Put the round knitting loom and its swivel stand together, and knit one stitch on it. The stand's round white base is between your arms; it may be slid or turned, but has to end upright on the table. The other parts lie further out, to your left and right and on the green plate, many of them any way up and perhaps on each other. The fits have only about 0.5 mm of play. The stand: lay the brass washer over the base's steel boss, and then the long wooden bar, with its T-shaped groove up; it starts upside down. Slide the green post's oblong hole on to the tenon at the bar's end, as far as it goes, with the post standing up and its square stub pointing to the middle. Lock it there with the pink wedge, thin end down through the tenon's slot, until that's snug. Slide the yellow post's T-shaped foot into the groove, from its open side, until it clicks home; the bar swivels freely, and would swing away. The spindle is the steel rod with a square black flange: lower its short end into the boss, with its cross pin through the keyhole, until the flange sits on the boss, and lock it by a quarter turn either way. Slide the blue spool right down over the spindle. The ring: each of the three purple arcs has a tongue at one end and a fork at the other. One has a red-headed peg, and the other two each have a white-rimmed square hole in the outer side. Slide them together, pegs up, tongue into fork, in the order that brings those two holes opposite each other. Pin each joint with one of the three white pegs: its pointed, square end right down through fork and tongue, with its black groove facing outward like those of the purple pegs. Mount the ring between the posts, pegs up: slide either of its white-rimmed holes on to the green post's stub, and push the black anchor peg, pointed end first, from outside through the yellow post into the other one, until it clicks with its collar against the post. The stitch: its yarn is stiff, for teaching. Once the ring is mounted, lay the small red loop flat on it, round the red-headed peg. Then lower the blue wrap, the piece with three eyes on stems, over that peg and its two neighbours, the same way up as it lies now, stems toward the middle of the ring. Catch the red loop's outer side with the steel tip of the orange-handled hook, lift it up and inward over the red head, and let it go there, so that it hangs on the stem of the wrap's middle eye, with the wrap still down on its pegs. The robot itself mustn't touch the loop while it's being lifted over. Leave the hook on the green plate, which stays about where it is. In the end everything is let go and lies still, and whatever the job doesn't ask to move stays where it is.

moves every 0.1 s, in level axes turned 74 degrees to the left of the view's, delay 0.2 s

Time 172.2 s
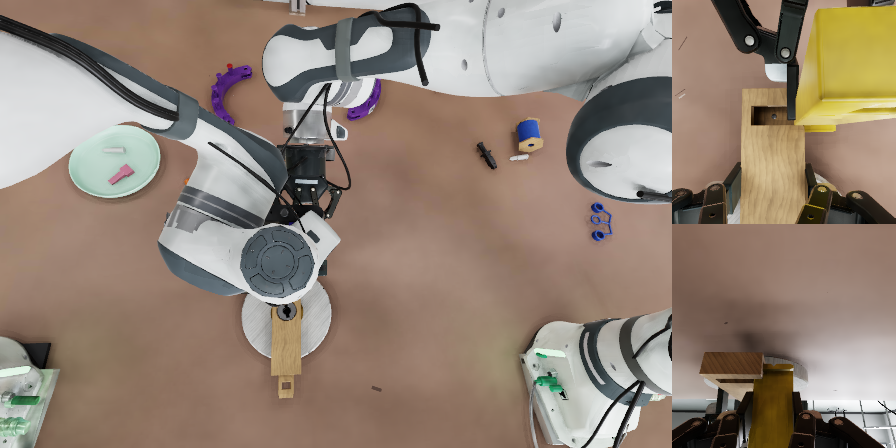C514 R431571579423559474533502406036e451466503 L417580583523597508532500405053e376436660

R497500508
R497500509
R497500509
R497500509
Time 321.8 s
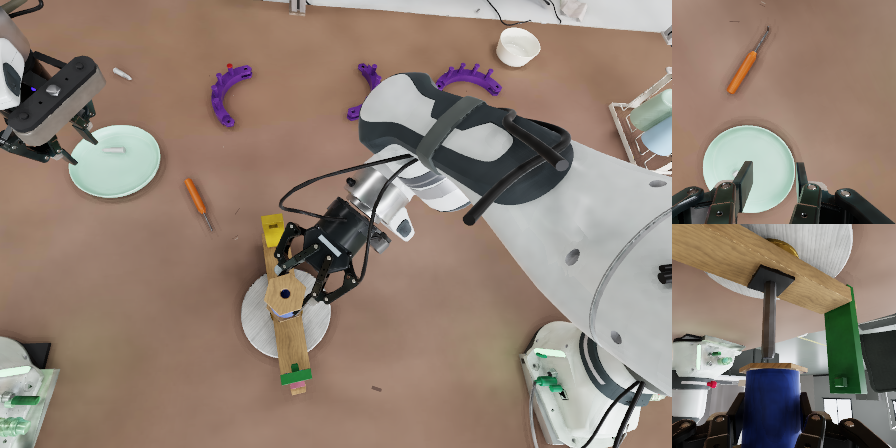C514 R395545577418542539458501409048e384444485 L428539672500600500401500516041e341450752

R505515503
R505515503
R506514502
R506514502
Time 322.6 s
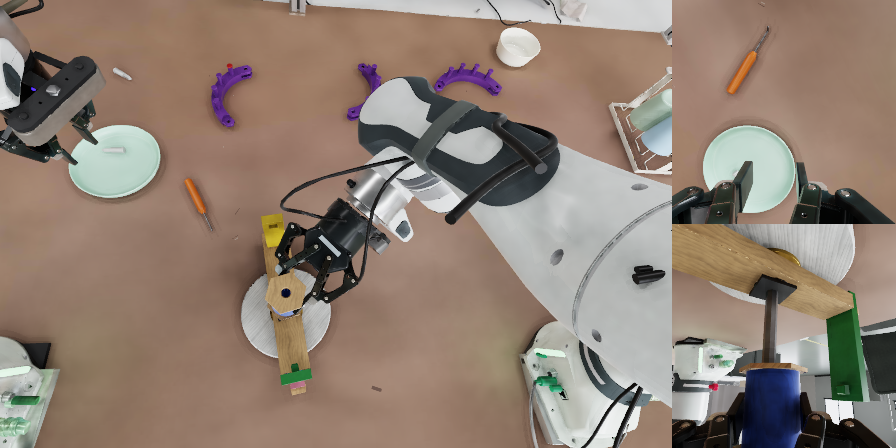C514 R396547577418542540457502410048e384445486 L428539672500600500401500516041e341450752

R501508500
R501508499
hold
R499496501
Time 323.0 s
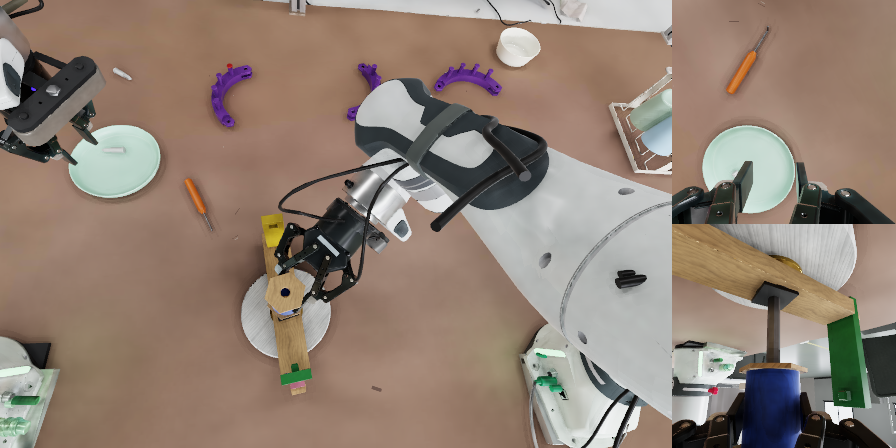C514 R397550577419544539457501410048e383446487 L428539672500600500401500516041e341450752

R500492500
R499491500
R499491500
R499496500
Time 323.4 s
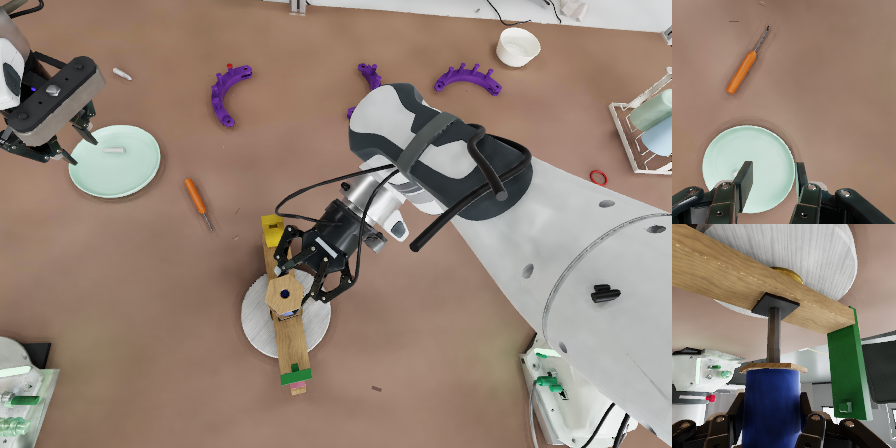C514 R397552577419546538458502409048e382448488 L428539672500600500401500516041e341450752

R499502500
R499507499
R499513500
R499517500
R499520500
R500522500
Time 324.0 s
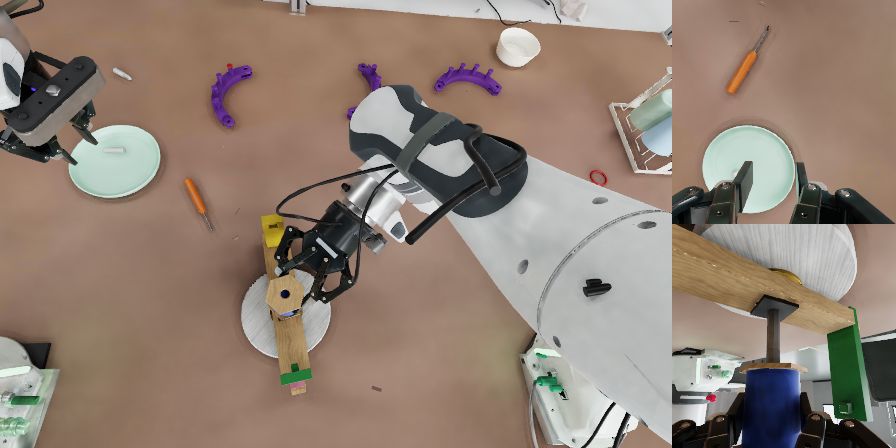C514 R397553577419544538458501409048e383449489 L428539672500600500401500516041e341450752

R500523501e503514514
R500525500e502515514
R500525500
R500521500
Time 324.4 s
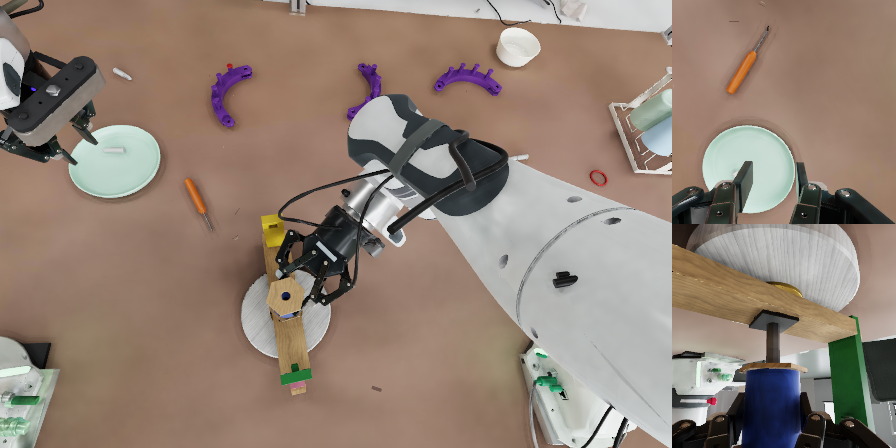C514 R397556577419543539457501410048e384450491 L428539672500600500401500516041e341450752

R500520500
R499518500
R500517500
R500517500
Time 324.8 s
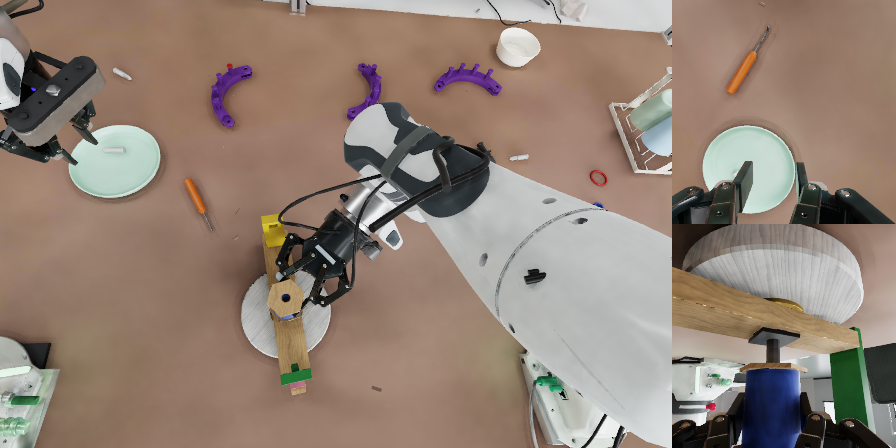C514 R397561577418543539458501409048e385452494 L428539672500600500401500516041e341450752

R500517500
R500517499
R500517499
R500514499
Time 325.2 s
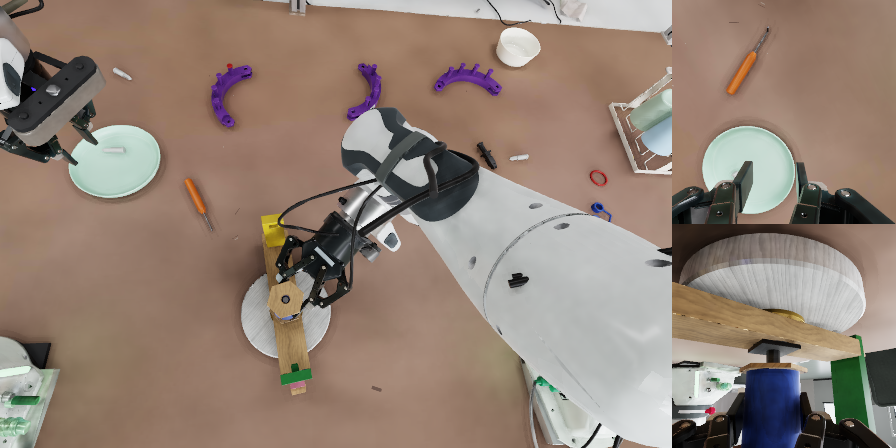C514 R397563578419544538458501409048e384454495 L428539672500600500401500516041e341450752

R500512499
R500509499
R500508499
R500507499
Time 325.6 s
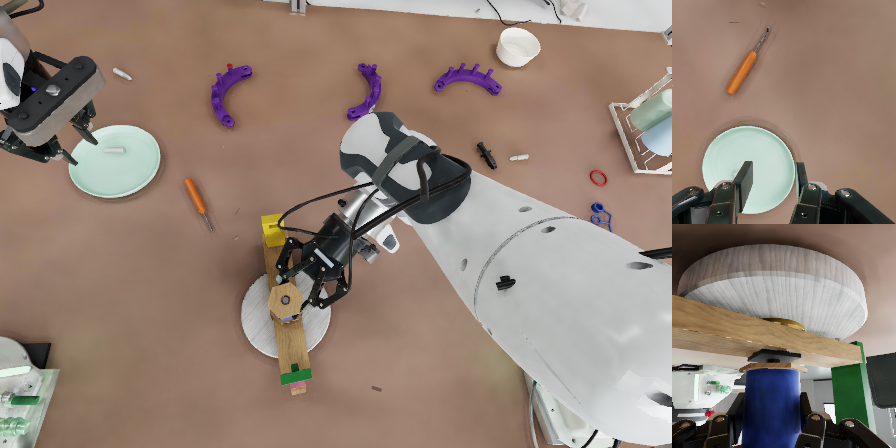C514 R397565578419544538458501409048e384455496 L428539672500600500401500516041e341450752

R500505499
R500503499
hold
hold
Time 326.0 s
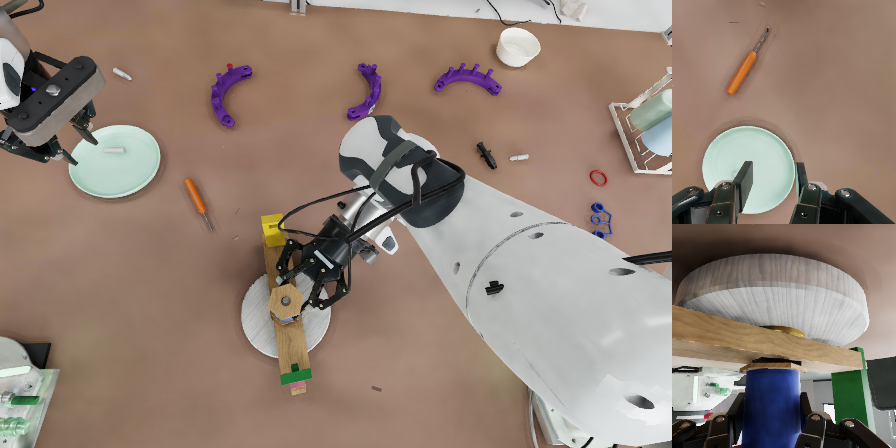C514 R397567578419544538458501409048e384456497 L428539672500600500401500516041e341450752

hold
Le495489491
Le490478482
Le485468472
L500500506e481462465
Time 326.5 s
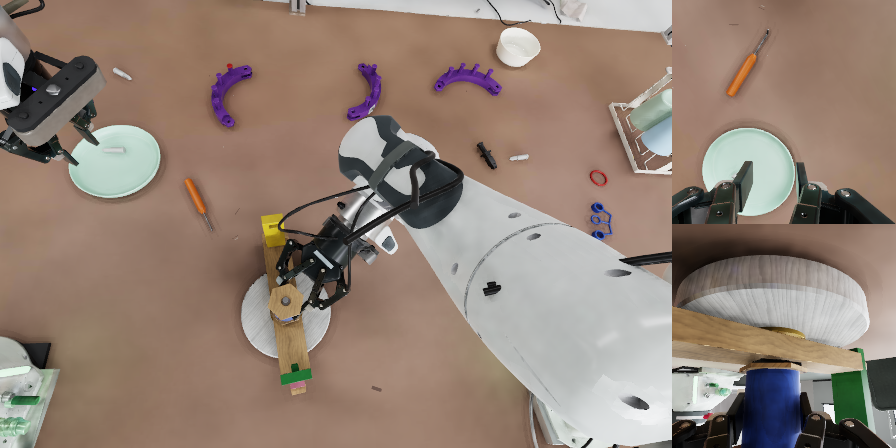C514 R397567577419544538458501409048e384457497 L428539671499600499401499516041e340449751

L499500507504500499500e479460459
L498502505503500499500e480462457
L497503502e482466458
L498503500e484471460
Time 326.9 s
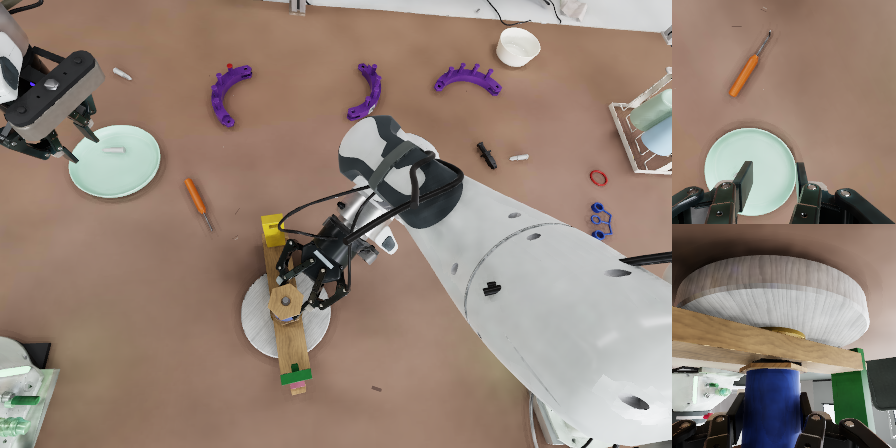C514 R397567577419544538458501409048e384457497 L429539672499600499401499516041e336441742

Le485476462
L501497498e485479463
L502495498e485481462
L502495499e485482460
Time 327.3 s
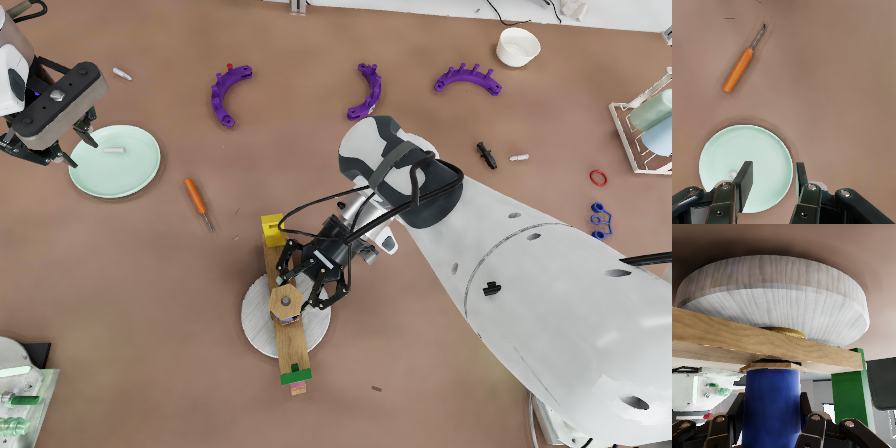C514 R397567577419544538458501409048e384457497 L427540672499600502401499516041e332430729

L502497499e486483458
L502499499e488484455
Le490485452
Le491487450
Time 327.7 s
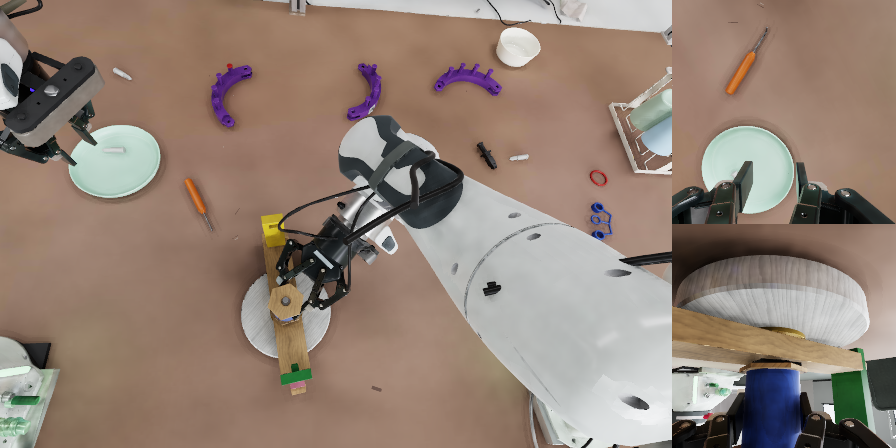C514 R397567577419544538458501409048e384457497 L428539672500600500401500516041e327425717

Le491490450
hold
hold
L500497499
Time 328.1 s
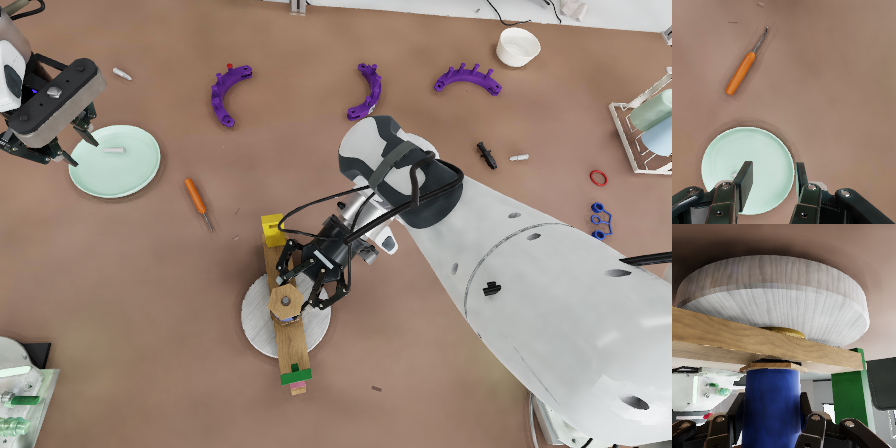C514 R397567577419544538458501409048e384457497 L428540672499600501401499516041e325421704

L500496498
L500496498
L500496499
L500496499
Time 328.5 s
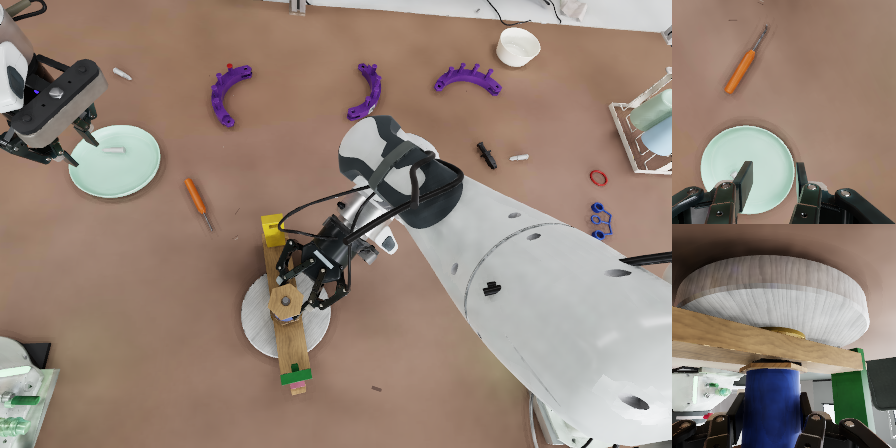C514 R397567577419544538458501409048e384457497 L428540672499600501401499516041e325421700

L499496499
L499497499
L499497500
L499497500
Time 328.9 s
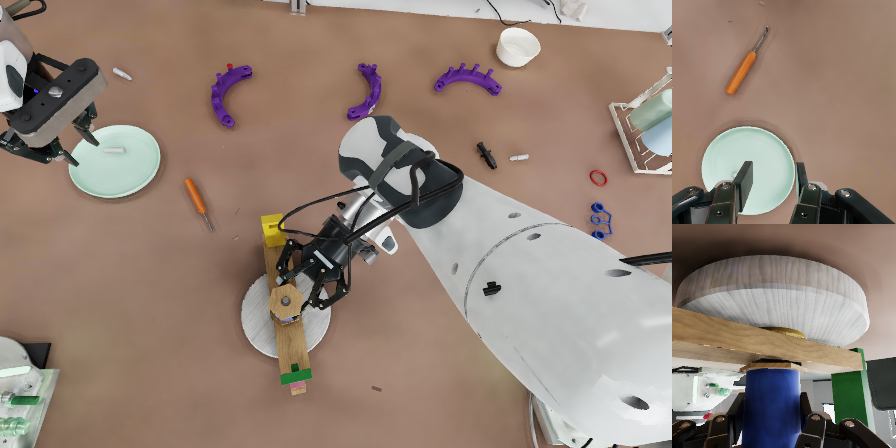C514 R397567577419544538458501409048e384457497 L428540672499600500401499516041e324421699

L499497500
L499498500
hold
hold
L498501501
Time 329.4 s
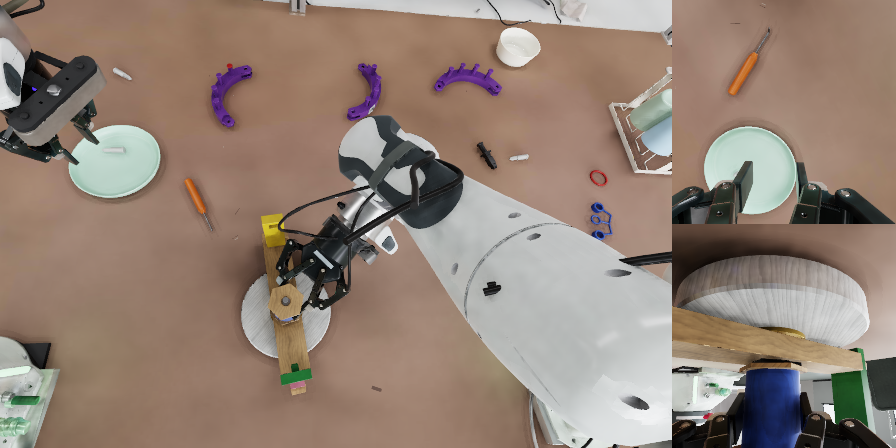C514 R397567577419544538458501409048e384457497 L428539672500600500401500516041e324421700

L498501501
L498501501
R500500499500500501522 L498501501
R500500499500500501522 L498501501
R500500499500500501522
R500500500500499501517
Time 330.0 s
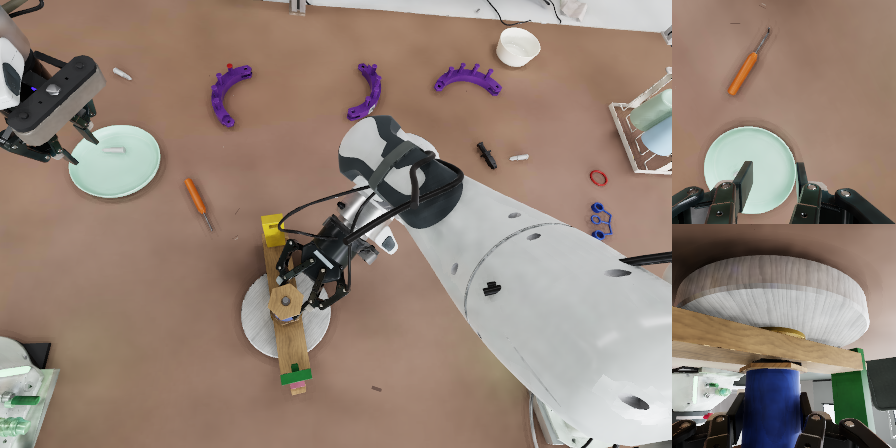C514 R397567577419544538458501409048e384457497 L428539672500600500401500516041e323421700

R498497503
R497496505
R497496505
R497496505
